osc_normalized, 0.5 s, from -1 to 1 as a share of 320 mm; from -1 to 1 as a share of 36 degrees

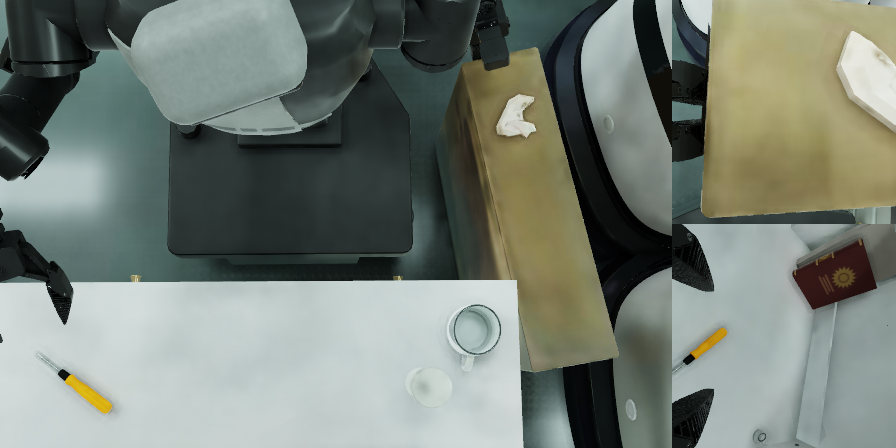R 373 -340 222, 77 22 -60, 27 -96 0, 92. L -177 422 -152, 23 24 -94, 19 -96 -20, 10. Camera 393 103 1426, -15 0 -99, 1 100 0

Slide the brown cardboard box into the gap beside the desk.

[0.000, 0.000, 0.000, 0.000, 0.000, 0.000, -1.00, 0.043, 0.009, 0.007, 0.001, -0.026, -0.008, 0.95]
